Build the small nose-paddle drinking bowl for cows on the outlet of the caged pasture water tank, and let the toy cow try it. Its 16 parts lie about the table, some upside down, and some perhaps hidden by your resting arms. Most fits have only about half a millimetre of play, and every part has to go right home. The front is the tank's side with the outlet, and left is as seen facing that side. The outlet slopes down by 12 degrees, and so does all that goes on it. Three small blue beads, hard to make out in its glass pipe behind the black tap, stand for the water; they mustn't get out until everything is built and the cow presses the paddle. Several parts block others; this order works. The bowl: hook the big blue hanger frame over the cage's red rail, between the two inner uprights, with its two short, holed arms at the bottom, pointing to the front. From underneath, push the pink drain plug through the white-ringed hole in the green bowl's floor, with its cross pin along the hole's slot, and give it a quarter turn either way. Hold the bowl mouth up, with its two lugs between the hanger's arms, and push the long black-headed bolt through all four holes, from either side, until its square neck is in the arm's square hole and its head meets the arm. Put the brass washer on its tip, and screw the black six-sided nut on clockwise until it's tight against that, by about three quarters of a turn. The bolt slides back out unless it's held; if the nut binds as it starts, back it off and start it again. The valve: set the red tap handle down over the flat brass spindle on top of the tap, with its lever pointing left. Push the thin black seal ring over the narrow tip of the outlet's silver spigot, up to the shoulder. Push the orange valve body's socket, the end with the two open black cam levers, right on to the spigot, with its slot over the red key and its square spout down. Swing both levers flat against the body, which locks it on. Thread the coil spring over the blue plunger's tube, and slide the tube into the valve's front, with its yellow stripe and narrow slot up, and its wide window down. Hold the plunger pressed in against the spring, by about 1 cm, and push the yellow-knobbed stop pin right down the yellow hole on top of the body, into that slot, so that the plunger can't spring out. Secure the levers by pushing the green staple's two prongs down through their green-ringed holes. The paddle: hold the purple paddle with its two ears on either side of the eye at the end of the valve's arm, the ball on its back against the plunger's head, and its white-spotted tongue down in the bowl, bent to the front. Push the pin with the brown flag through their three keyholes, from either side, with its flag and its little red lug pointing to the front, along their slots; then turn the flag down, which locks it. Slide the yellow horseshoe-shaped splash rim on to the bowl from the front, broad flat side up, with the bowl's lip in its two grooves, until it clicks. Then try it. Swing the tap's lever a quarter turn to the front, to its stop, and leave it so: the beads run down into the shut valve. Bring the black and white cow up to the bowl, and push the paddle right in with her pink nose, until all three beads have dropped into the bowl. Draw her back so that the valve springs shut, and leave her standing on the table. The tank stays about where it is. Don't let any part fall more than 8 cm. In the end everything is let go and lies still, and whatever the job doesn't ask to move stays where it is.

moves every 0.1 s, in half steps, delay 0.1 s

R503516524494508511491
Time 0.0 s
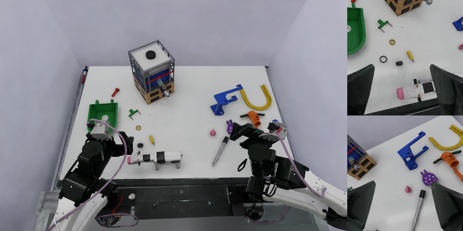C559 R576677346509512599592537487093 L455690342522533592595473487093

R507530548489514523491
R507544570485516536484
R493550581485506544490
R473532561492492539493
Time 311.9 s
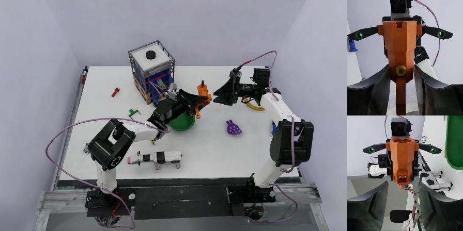C559 R549679384402511517512599508049 L541681381582485556487401493036

hold
hold
hold
hold
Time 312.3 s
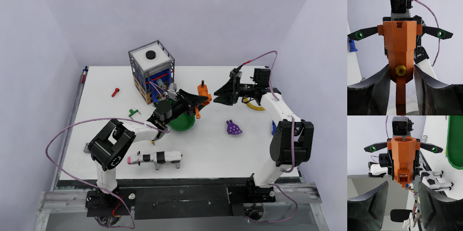C559 R550679384402510517512599508049 L541681381582485556487401493036

R512500497507510492500 L495512503492492510490
R523500495511520485500 L489524507485484524490
R535502492517530476500 L482536512479478535490
R539510489518536469500 L479548515477474542490
R539524491517536466500 L481566516476474548490
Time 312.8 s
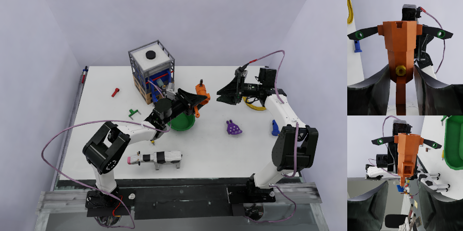C559 R554675382405514527519597516049 L539680382578495562495400498036

R540536497513538466500 L482584518473472555490
R543542501511538465500 L480594519472472559490
R545544500510538463500 L473592516473474561490
R547540500514536460500 L470586515475476561490
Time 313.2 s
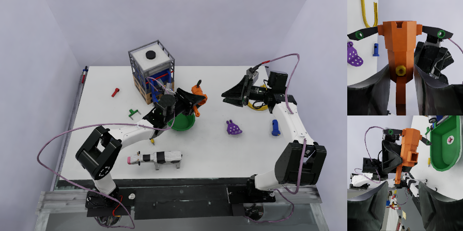C559 R559675380413523543534591521049 L537686384569519570516402510036

R549538499514536460500 L466584512477476561490
R551540499514536460500 L465584508479478562490
R553542500512536461500 L462586504479480564490
R555542500511536459500 L462590504478482566490
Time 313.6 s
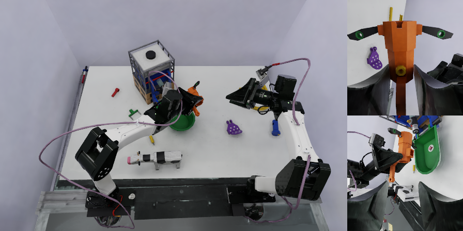C559 R565674378424530558552582525049 L534691386556538574536409520036

R558540502511536459500 L460596505478482568490
R546540504505528468500 L458610505477482571490
R533540509499520478500 L455622502474484575490
R523540513495514487500 L451624501474484577490
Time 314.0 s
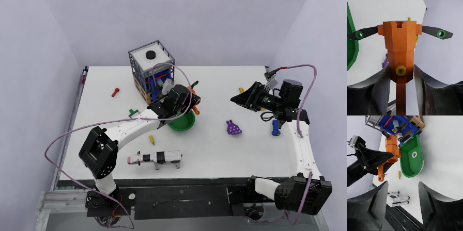C559 R570674376436535569565572524049 L531694388540554574554421528036

R517542513492510490500 L449616499474486577490
R515538511492508492500 L444610496476488577490
R512536510492508493500 L441606495476488577490
R510532510493506495500 L437606493476488577490
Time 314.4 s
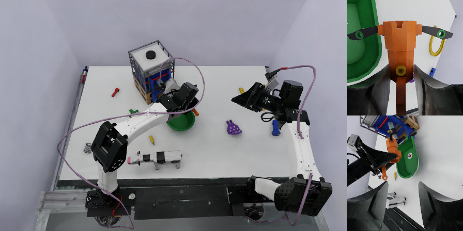C559 R571676377439537570568570522049 L528701390520567571571440537036

R506524509495504497500 L435606492477490579490
R504512507 L432606490475490579490
L428604489475490579490
R498496500 L425598492474490577490
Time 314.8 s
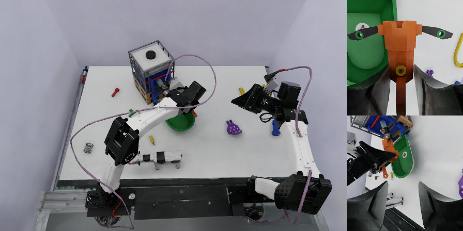C559 R572680378441541570569570518049 L525709392500575566582462543036

R498494500 L420590491475490571490
R498494500 L422580491475490565490
R498494500 L429564487479492554490
R498494500 L432552490483494545490
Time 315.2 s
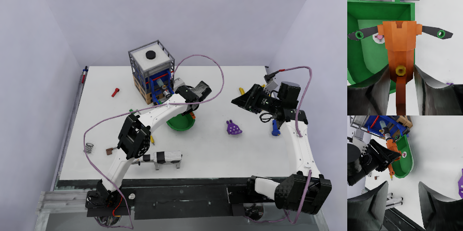C559 R572680378441541570569570518049 L521716393483578560586481548036

R498494500 L437544493486496538490
R498496500 L438540499489496535490
R498496498 L442540507491496533490
R498496498 L443544509491496533490
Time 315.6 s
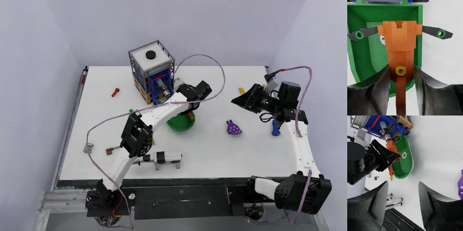C559 R572680378441540570569569519049 L519716394479578559586486549036

R498498498 L444548508488496531490
R498498498 L446546506488496531490
R498498498 L451544501490498529490
L454542496490498529490
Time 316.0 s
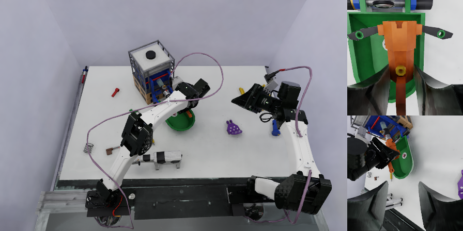C559 R572680378441540570570569519049 L517717396477578558586488550036

L457542493490498527490
L459542493492498526490
L459542491492498526490
L459542493492498526490
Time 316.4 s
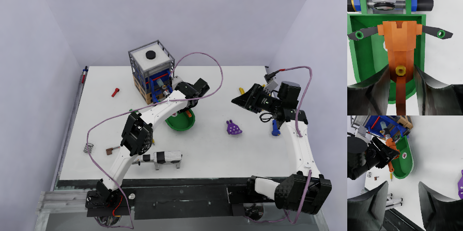C559 R572680378441540570569570519049 L516717396477578558586489549036

L461540492491498525490
L467538491490498521490
L477524491493498514490
L489506494497500507490
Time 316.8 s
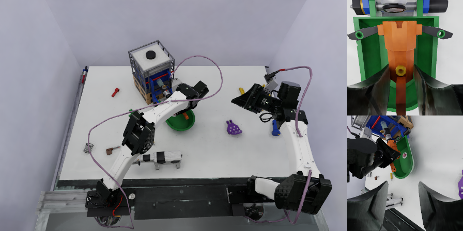C559 R572680378441540570569570519049 L511722395468577555586500550036

L500494498
L502492500
L504492501
L506492501
